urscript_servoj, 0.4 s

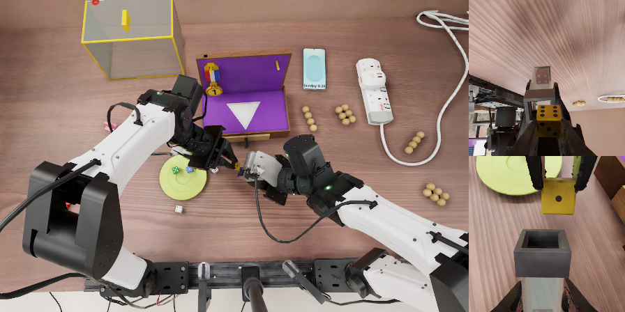R joints 33 81 30 -1 -26 -29, 228 -14 76, 23 66 -72, 94 -34 -1, 22. L joints -20 103 68 -57 45 -85, 256 40 122, -24 -66 -71, 93 -37 3, 15. Camera 63 33 785, 30 0 -95, -1 -100 -1
servoj([0.5821, 1.4159, 0.5218, -0.0124, -0.4469, -0.5063]) # right
rq_move(197) # right
servoj([-0.3500, 1.7936, 1.1841, -0.9912, 0.7782, -1.4903]) # left
rq_move(215) # left

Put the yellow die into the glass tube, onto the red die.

rq_move(225) # right
servoj([-0.3712, 1.7848, 1.1550, -0.9671, 0.8101, -1.5664]) # left
rq_move(227) # left
